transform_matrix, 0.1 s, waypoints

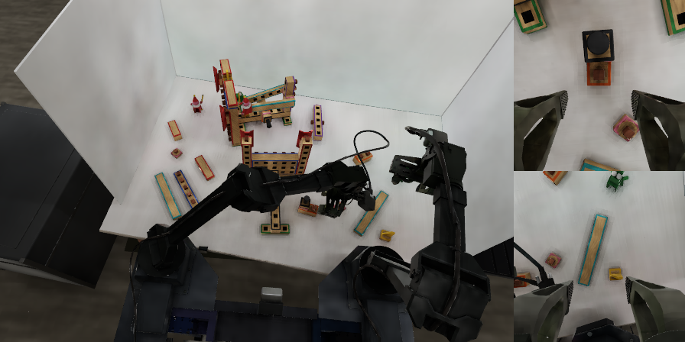R 217 -358 254, 18 -6 -98, -33 -94 0, 55. L 222 -158 89, 6 25 -97, 97 -24 -1, 62. Camera -197 31 996, 50 3 -87, 7 -100 1
right matrix: 0.925 -0.332 0.185 0.217 -0.325 -0.943 -0.064 -0.358 0.196 -0.001 -0.981 0.254; gripper: 0.055
left matrix: 0.233 0.971 0.055 0.222 0.938 -0.240 0.249 -0.158 0.255 -0.006 -0.967 0.089; gripper: 0.062

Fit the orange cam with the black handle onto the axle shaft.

right matrix: 0.924 -0.336 0.182 0.217 -0.330 -0.942 -0.063 -0.358 0.193 -0.002 -0.981 0.253
left matrix: 0.233 0.971 0.059 0.222 0.940 -0.240 0.241 -0.159 0.248 -0.001 -0.969 0.083
